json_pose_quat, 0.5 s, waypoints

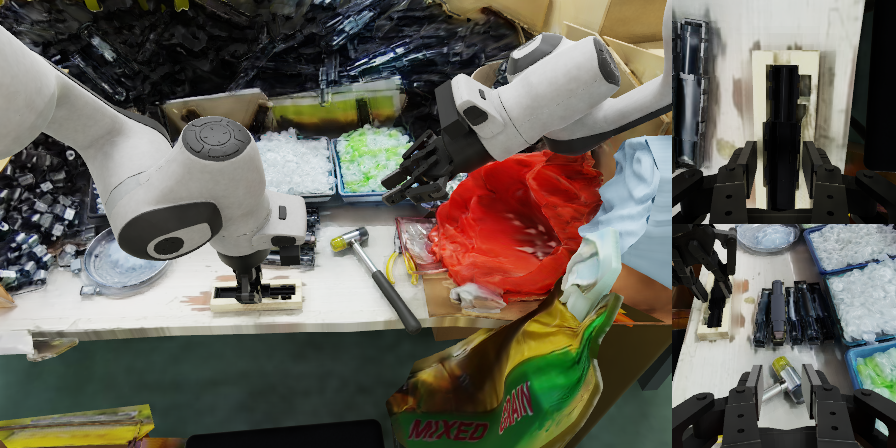R 497 -142 144, 8 76 -65, 99 -10 0, 28. L 414 81 41, 17 0 -99, -98 4 -17, 32. Camera -124 -13 727, 69 -4 -72, -8 -100 -2
{"right": {"position": [0.497, -0.142, 0.144], "rotation": [0.282, -0.674, -0.607, -0.313], "gripper": 0.028}, "left": {"position": [0.414, 0.081, 0.041], "rotation": [0.063, -0.690, 0.719, -0.058], "gripper": 0.032}}

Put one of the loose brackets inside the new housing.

{"left": {"position": [0.412, 0.088, 0.078], "rotation": [0.062, -0.687, 0.722, -0.056]}}
